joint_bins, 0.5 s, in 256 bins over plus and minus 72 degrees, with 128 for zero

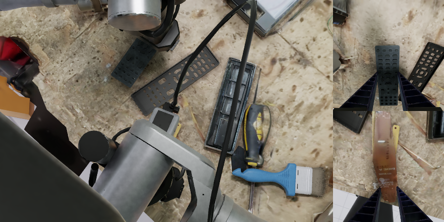R joints -49 -27 76 -119 -39 95 -11, 180 -33 23, 10 3 -99, 30 -95 0, 33. L joints -44 31 -41 -92 42 94 35, 374 125 37, 11 1 -99, 8 -100 0, 41. Camera 168 -79 867, 14 11 -98, 62 -78 0

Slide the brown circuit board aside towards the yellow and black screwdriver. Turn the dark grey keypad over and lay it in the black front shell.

125 126 134 127 127 123 133 48 126 131 127 125 132 130 125 89
